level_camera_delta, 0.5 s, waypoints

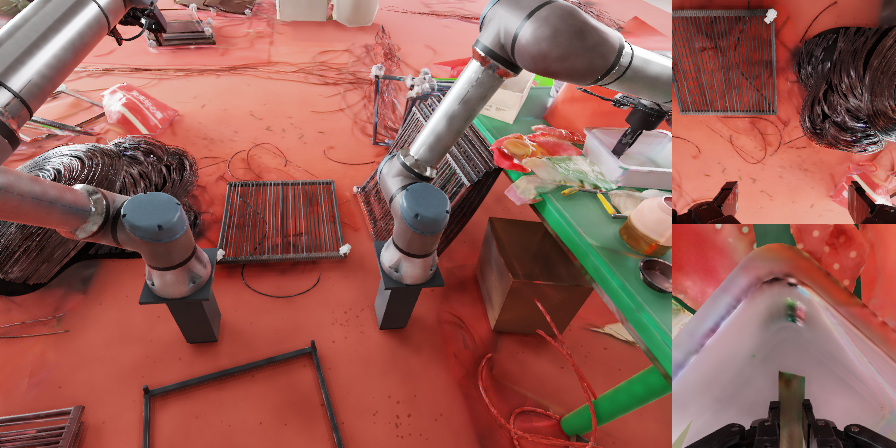R 852 556 859, 0 100 0, 75 0 66, 20. L -452 323 904, -4 87 50, -100 0 -9, 87. Camera 1057, 4 71 70, 100 -6 0

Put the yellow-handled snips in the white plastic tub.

R503462478500486500514
